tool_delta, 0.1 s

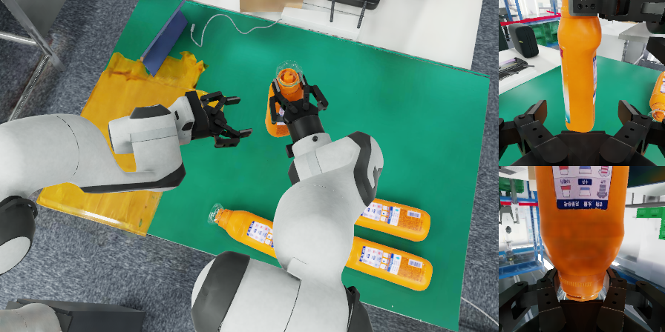R 92 895 514, -29 -1 96, -96 1 -29, 50. L -16 994 475, 89 33 32, 34 0 -94, 85. Camera 1223, 0 95 32, 100 0 0

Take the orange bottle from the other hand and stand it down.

R497501499500500500460 L501500499500500500500
